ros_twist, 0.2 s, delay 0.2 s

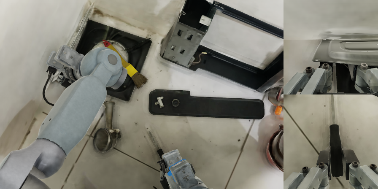R 238 -20 35, 46 22 -86, 44 -90 1, 16. L 506 286 22, 23 50 -83, 91 -41 1, 19. Camera 107 50 1188, 27 -1 -96, -2 -100 0

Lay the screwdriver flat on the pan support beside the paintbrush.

right_twist: {linear: {x: 0.080, y: 0.081, z: 0.034}, angular: {x: 0.14, y: -0.14, z: 0.67}}
right_gripper: {position: 0.000}
left_twist: {linear: {x: -0.027, y: -0.030, z: 0.064}, angular: {x: -0.01, y: 0.01, z: 0.00}}
left_gripper: {position: 0.000}
